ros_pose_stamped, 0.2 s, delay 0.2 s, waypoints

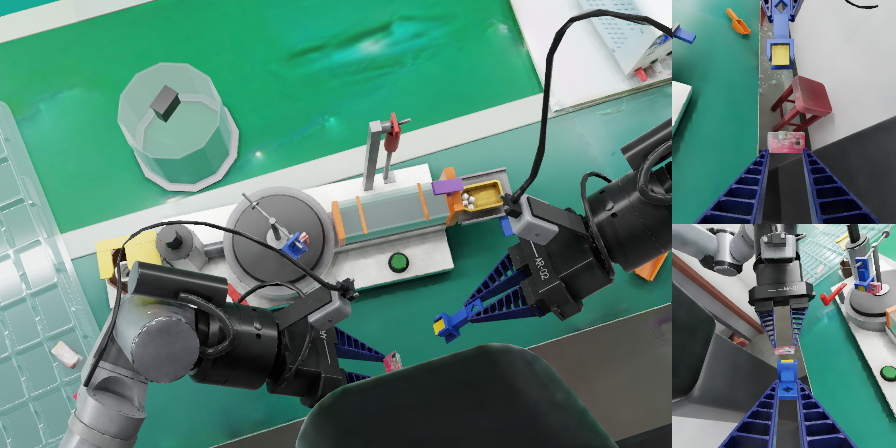R 204 -158 209, -14 89 -43, 83 -13 -54, 19. L 172 -46 143, -34 -82 -46, -86 7 51, 35. Camera 138 21 1119, 22 -7 -97, -29 -96 0
right_pose: {position: {x: 0.2035, y: -0.1578, z: 0.2086}, orientation: {x: -0.725, y: -0.438, z: -0.202, w: 0.492}}
right_gripper: {position: 0.0188}
left_pose: {position: {x: 0.1719, y: -0.0456, z: 0.1428}, orientation: {x: 0.665, y: -0.536, z: 0.147, w: 0.499}}
left_gripper: {position: 0.0345}

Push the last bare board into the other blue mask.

right_pose: {position: {x: 0.2039, y: -0.1572, z: 0.2091}, orientation: {x: -0.724, y: -0.438, z: -0.202, w: 0.492}}
right_gripper: {position: 0.0000}
left_pose: {position: {x: 0.1826, y: -0.0824, z: 0.1696}, orientation: {x: 0.647, y: -0.522, z: 0.144, w: 0.537}}
left_gripper: {position: 0.0000}
